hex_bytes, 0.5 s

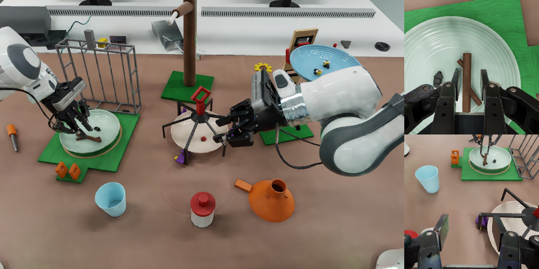R 59 509 447, -81 58 12, 14 -1 99, 52. L -367 663 566, 40 91 -13, -30 0 -95, 24. Camera 728, 2 76 65, 100 -3 0

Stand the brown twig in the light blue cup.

8008008008008008006277FC7FF7FD800800800B83
